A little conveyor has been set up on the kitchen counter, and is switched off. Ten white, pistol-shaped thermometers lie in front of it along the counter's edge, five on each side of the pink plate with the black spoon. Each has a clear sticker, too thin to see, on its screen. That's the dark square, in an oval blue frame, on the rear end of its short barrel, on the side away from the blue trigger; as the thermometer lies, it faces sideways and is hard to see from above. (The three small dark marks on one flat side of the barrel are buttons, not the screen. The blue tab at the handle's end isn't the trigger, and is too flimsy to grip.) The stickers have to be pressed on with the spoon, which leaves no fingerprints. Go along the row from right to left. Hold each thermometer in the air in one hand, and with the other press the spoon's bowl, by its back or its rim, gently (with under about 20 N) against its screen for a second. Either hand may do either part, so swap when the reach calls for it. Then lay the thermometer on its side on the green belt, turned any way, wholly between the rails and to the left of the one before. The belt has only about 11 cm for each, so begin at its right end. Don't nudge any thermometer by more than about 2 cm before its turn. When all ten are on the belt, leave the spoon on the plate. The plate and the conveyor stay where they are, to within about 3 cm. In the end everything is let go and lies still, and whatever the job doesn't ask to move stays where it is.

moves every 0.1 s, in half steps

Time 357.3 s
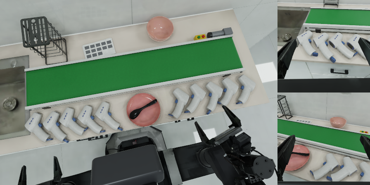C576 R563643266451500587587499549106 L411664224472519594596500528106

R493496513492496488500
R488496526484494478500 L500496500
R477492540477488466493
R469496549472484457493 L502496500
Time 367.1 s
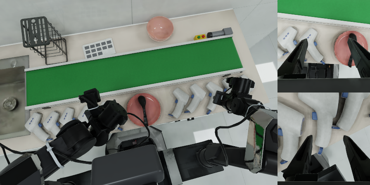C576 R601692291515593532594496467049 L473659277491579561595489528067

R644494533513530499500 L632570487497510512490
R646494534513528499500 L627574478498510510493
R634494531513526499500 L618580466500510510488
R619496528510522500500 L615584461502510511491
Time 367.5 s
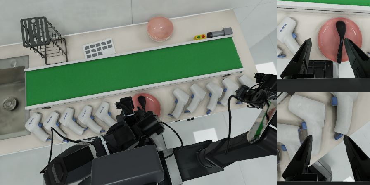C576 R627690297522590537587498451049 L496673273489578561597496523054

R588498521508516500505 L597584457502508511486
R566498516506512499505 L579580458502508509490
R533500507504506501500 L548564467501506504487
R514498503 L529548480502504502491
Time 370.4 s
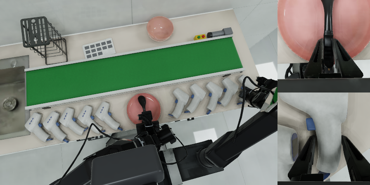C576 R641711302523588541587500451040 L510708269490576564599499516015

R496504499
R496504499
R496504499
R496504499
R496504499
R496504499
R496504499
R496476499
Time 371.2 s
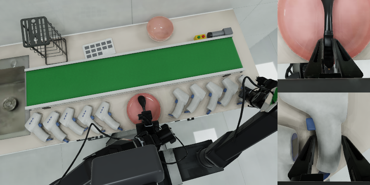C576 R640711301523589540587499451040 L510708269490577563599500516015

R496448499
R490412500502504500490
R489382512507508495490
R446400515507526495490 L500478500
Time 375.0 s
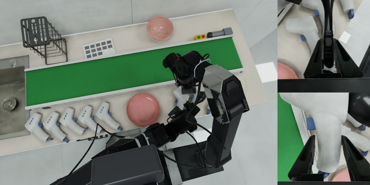C576 R561686303539592502497503400040 L556686274555568549569496428015

L497502522
L497502516
R499500496 L495502513
R499500496 L493502513
R499500496 L493502513
L493500513
L495500513
L496500511
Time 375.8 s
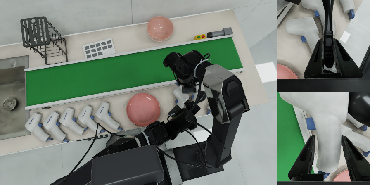C576 R561686303539592502496504400040 L557687275555568548569495428015

L496500509
L496498509
L496498507
L496498507
L496498507
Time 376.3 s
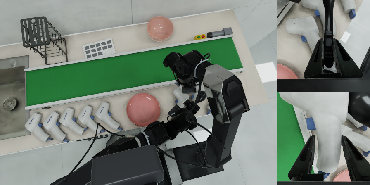C576 R561686303539592502496504400040 L556687275555568548569495428015

L498498508
L498498508
L496496491
L493496474
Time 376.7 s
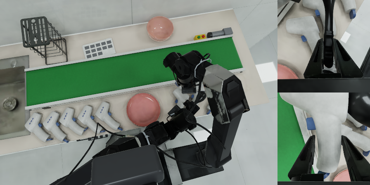C576 R561686303539592502496503400040 L556688275555568549570495428015

L494494462
R503500503 L495492456
R522502523504482499490 L487504448502504500490
R537502539504466499490 L478516440
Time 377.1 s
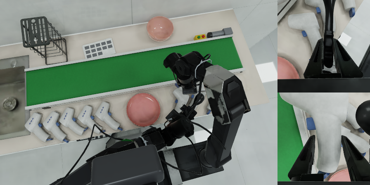C576 R562686304539592504507501400040 L553687270554565552572496430015

R560500554507454497490 L474524439499504504490
R571500560507444497490 L477520444499504506490
R578498564507444497490 L490512459499506504490
R578498564507444497490 L502504472498506502490
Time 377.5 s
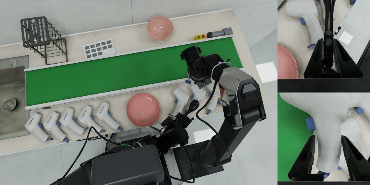C576 R575686315535591521548502412040 L549690265553566553572498431015

R576498565508444500490 L506500481
R576498563509444498490 L506500481
R582498567507442497490 L506502481
R583498569507438497490 L504502480
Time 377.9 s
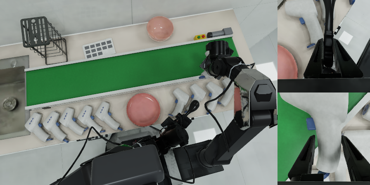C576 R586687326523591534579503439040 L549690265553566553572498431015

R588498574507438497490 L503500484
R590498577507438497490 L502500490
R591498579509436496490 L501502496
R594500577509436496490
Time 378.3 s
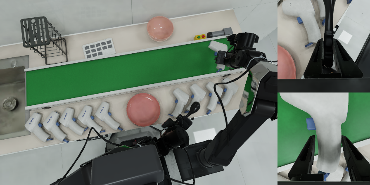C576 R601687339505590544599502485040 L549689263554567552571497430015

R590504575507440497490
R589508572505442497490
R573528561505456497490
R561546550505468497490
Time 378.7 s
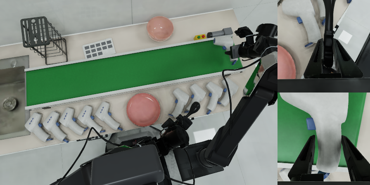C576 R617690352486589544596500530040 L549690263554567552571497429015

R535554526502482498490
R519550514
R509532506
R505518505
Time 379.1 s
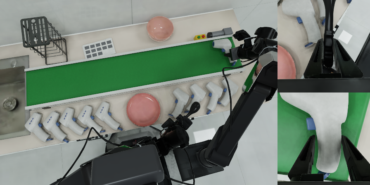C576 R620698354484589543594501534040 L549690263554567552571497429015

R505508505502500498521
R505502505502500498521
R505500505502500498519
R505500505
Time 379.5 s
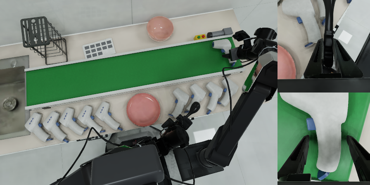C576 R620699353484589543594501534060 L549690263554567552571497429015

R505498505
R505500505
R503500503
hold
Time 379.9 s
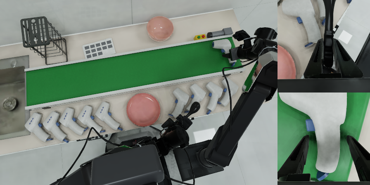C576 R620699354484589543594500534060 L549690263554567552571497429015

hold
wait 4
R500476500
R500454500
R499444475500512500500
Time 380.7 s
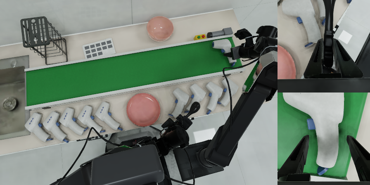C576 R620695353485589543595501532060 L549690263554567552571497429015

R498446451502524498500
R493468417498534500500
R490486402496540499500
R489500381494548501496
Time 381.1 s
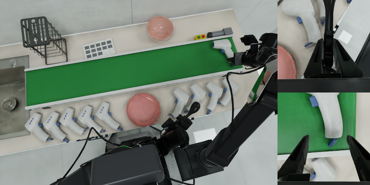C576 R620690339496589545600501507060 L549690263554567552571497429015

R487502368496554501500
R486502358496556501495
R484502355496556499500
R485504368496552499500
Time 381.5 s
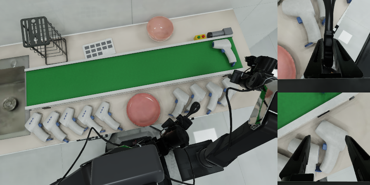C576 R618691313513590541594501467055 L549690263554567552571497429015

R487504381496546499500
R492502412496534499500
R494502435496524501500
R497500469500512500500
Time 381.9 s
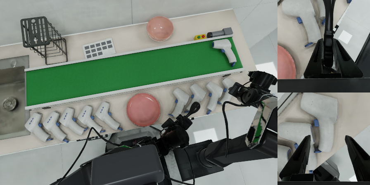C576 R617691298521591535585501447055 L549690263554567552571497429015

R497502485
hold
hold
hold
R500528498
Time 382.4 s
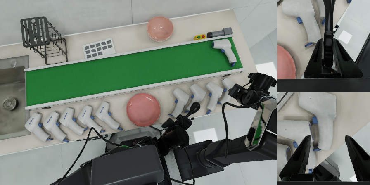C576 R617691297522591536584501446055 L549690263554567552571497429015

R500556498
R497580493
R493588492493500503500
R493574494
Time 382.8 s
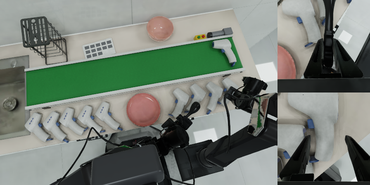C576 R618704297523590536583500445055 L549690263554567552571497429015

R493562494
R497542495
R497530497
R497516497500500502460
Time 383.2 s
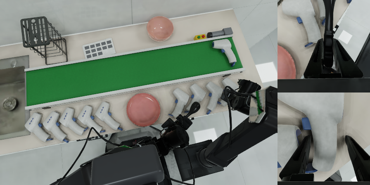C576 R618711297523591535584500445055 L549690263554567552571497429015

R494508499500498500460
R497504497498498500460
R497502497498500502460
R496502499498500502460
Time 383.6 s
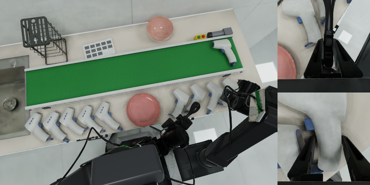C576 R617711297523591536584500445041 L549690263554567552571497429015

R496502499500498500460
R497502497
hold
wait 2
R504480501
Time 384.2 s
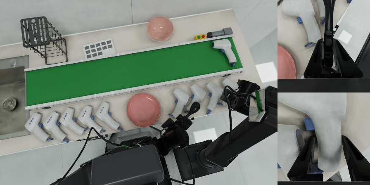C576 R617711296523591535584500445041 L549690263554567552571497429015

R508458502
R515428505
R529404518507502497490
R491404523509518496490
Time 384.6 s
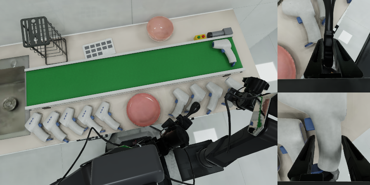C576 R618703295520593531584500446041 L549690263554567552571497429015

R448416524507536497490
R405444523506536499490
R396462527506536499490
R393474524504536501490
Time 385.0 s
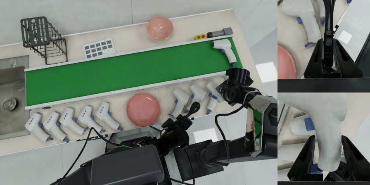C576 R604692297530592525563501422041 L549690263554567552571497429015

R395478522502536500490
R397482523502536500490 L515500499
R399484523502536502490 L529502500500504502490
R397484521502538502490 L525500505498502502490
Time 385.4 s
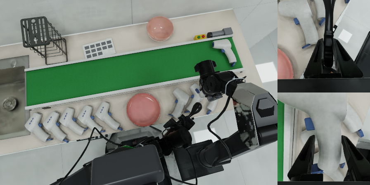C576 R584689299534593516536502407041 L551690262554567551570498429015

R395486520502540502490 L512496511498496502490
R402488518502538502490 L506492522498494502490
R411490516502534502490 L506488528
R430494512500526502490 L510488537
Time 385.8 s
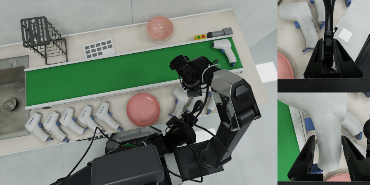C576 R564687301536593504505503400041 L554689266552569550571498430015

R445496509502520502490 L514494538
R472498508502512500490 L511498525
R489496506 L504498511
R499496506
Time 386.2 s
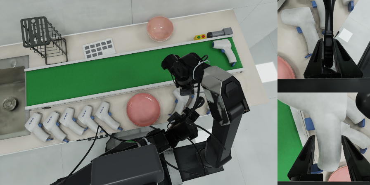C576 R559687301537593502498502400041 L555689269552569550572498430015

R501496504 L499498504
R499496506 L499498504
R499496504
R501498504
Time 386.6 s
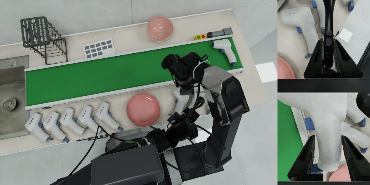C576 R558686302536593502498503400041 L555689269552569550571498430015

hold
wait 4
L497492512
L495486525
L494490527
